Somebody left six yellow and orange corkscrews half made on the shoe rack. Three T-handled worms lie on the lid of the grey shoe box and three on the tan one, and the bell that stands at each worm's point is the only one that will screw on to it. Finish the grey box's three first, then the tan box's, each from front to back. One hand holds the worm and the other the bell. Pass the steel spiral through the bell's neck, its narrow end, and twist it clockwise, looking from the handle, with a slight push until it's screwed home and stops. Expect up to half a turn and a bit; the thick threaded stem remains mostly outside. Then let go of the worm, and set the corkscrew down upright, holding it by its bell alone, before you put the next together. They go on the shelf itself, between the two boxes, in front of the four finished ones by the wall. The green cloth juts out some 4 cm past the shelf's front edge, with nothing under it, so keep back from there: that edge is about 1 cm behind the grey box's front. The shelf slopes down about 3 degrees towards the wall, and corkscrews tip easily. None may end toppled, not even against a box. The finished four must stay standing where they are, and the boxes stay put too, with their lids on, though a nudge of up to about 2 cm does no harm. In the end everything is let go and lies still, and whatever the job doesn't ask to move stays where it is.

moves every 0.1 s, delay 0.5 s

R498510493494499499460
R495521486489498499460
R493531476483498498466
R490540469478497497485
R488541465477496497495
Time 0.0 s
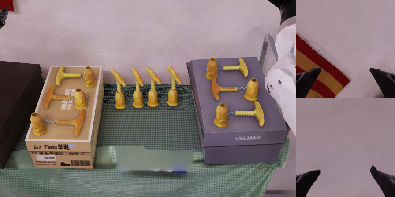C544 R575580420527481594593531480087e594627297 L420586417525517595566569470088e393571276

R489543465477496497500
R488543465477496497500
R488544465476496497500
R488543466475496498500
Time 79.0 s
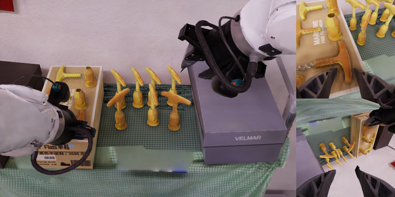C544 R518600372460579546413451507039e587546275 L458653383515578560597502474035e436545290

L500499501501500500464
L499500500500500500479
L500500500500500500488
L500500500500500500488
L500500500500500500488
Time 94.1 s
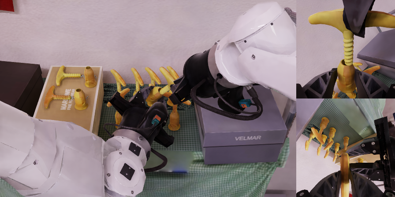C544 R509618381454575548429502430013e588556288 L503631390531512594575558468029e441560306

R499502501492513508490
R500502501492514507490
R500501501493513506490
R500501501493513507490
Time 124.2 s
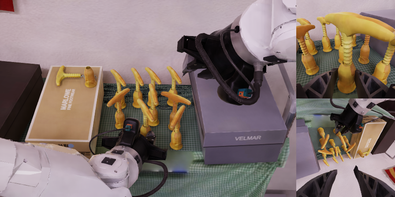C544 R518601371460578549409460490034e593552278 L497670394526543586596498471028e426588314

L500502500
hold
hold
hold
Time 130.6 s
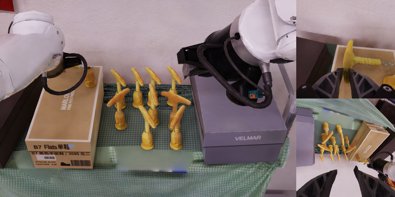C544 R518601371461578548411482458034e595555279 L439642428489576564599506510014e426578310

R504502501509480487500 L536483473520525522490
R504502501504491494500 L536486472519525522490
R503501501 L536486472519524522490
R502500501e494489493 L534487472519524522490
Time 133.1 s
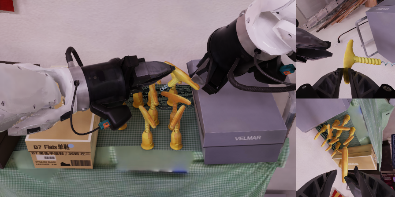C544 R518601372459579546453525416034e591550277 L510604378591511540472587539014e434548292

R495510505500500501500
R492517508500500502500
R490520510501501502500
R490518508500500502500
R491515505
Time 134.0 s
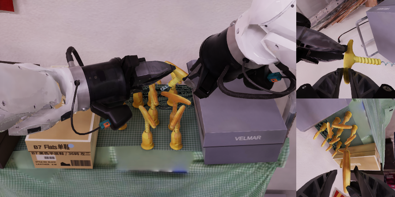C544 R514608376457577547451524416034e590552281 L510604378591511540472587539014e434548292

R499500500501500500465
R499500500501500500465
R499500499500500501480
R499500499500500501488
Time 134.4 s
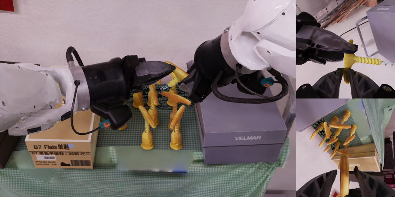C544 R514610377457577547451524416034e589553283 L510604378591511540472587539014e434548292

R499500499500500500488
R499500500500500500488
hold
hold
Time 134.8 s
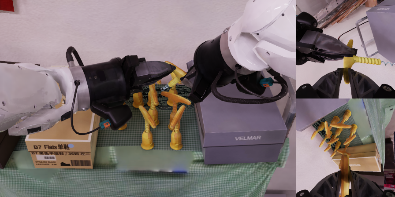C544 R514610377457577548451525416012e590553283 L510604378591511540472587539014e434548292

hold
hold
L500500500500500500533
L500500500500500500533
L500500500500500500525
L500500500500500500506
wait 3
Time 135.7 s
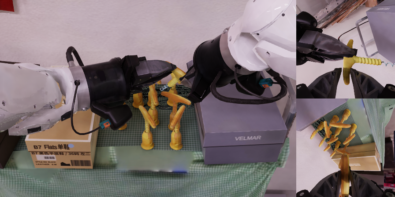C544 R513609377456576548451524416012e590553283 L510604378591511540472587539039e434548292

L490499495497498497500
L480497491495496495500
L466499490489492489500
L457501491484489484500
L459511504479485480500
L465518516477483477500
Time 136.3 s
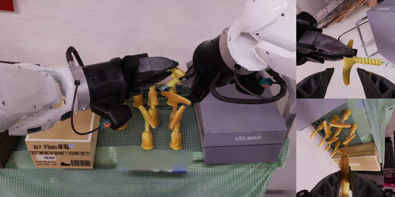C544 R513609377457576548451524416012e590553283 L510604377591511540472588539046e433547292

L471527521475483477500
L473530523475483477500
L477529524476484476500e484523511
L478531525475484476500e485522510
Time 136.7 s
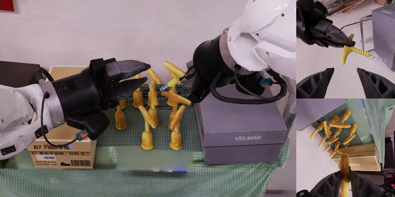C544 R513610377457577548451524416012e590553283 L494604376584502554489598514046e423549288

L477530527475483476500
L478529527476483477500
L479529527476484477500
L478528527477484477500
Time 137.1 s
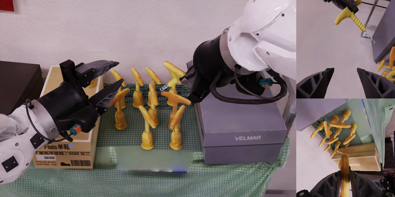C544 R513610377457577548451524416012e590553283 L482615387568500574524595479046e416556291

L477527527477483477500
L478528527476483477500
L479527527477484477500
L478527527478484478500
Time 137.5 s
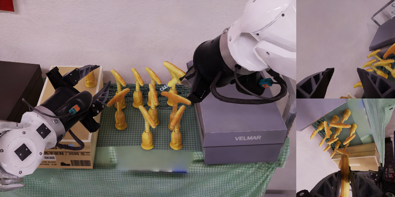C544 R513610377457577548451524416012e590553283 L472627399548511587561567458046e412564295

L482522522483487483500
L487516517488490487500
L493509509493495493500
L499503503
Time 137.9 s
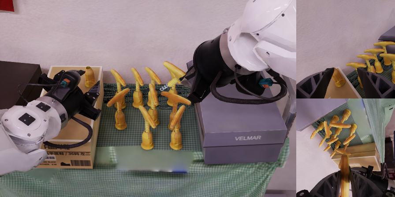C544 R513610377457577548451524416012e590553283 L463639410532530590588526460046e410571298

hold
hold
hold
hold
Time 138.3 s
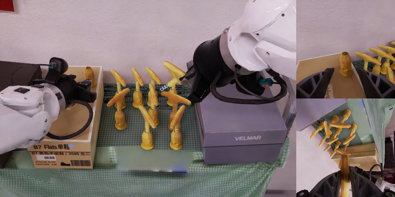C544 R513610377457577548451524416012e590553283 L457645417526542587596502471046e410576301

L502503505
L504505510
L506509516
L507512520
L506511518
L505509513
L503505507
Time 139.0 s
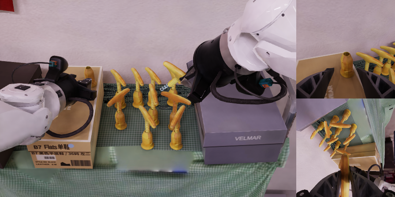C544 R513610377457577548451524416012e590553283 L458646419526542587596501471046e411577302

L501503502
hold
hold
hold
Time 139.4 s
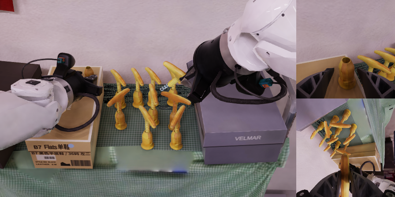C544 R513610377457577548451524416012e590553283 L460650427526542587596501471046e416581307

L500500500500500500460
L500500500500500500460
L500500500500500500469
L500500500500500500472
L500500500500500500472
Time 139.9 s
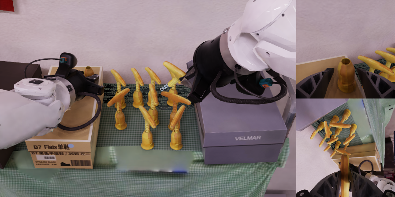C544 R513610377457577548451524416013e590553283 L460651427526543587596501471046e418582308

L500500500500500500472
R500499499497505503490 L500491500
R500498498494511506490 L500483501
R499496496491518510490 L510473492505502504490
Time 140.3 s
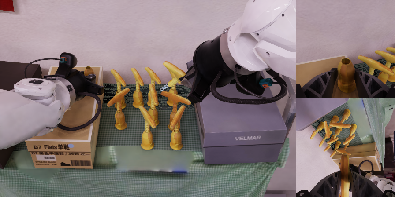C544 R513610377457577548451524416013e590553283 L460651427526543587596501471029e417582308

R499496494488523513490 L520470482509503508490
R499495493487524513490 L533478469512506512490
R499494494487524513490e492487491 L540484461515507516490
R499495495491519510490e490486491 L546492455515508518490
R502497497494514506490 L549493454515509518490
R500499498496506503490 L547494456514509517490
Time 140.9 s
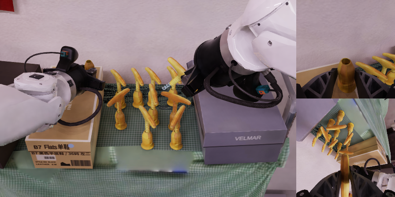C544 R514609376459577549428505431013e590552282 L464642424525539589595509470029e418577306

L546494458514508516490
L543494465511506512490
L542495470507506509490
L534493480504504505490
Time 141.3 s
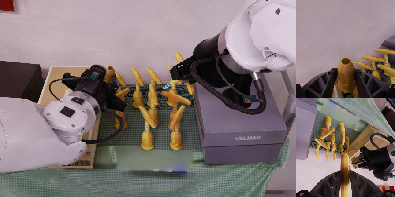C544 R514607374460578549412483457013e588550280 L480636408526522594586539467029e423568305

L526493488
L513495495
L504498498
hold
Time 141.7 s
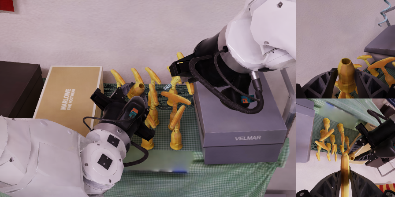C544 R514606374461578549411482457012e588549279 L497633393530511595575559469029e434564307

hold
R499504501
R498507502
R497507502
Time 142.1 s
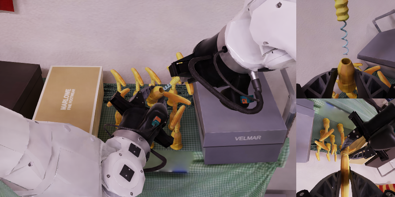C544 R514606374460578549411482457012e588549280 L503631390532511594573560468029e439562307

R497507502
R497506502
R498505502
R498504501
R498502501
